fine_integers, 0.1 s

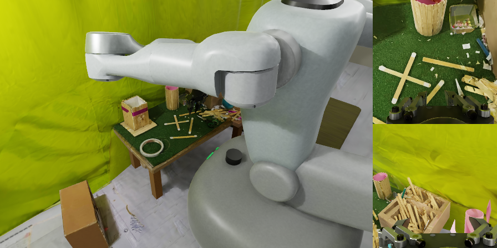R 298 -450 277, 74 32 -59, 41 -91 1, 97. L 359 -67 57, 26 -8 -96, -26 -97 1, 29. Camera -182 595 687, 51 -58 -63, -75 -66 0
29815,-44991,27663,-25922,-5569,-13179,9660,35926,-6735,5665,30415,-4017,4250,2896

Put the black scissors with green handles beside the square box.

29815,-44991,27663,-25922,-5569,-13179,9660,34103,-8838,5543,30927,-1832,3858,3434
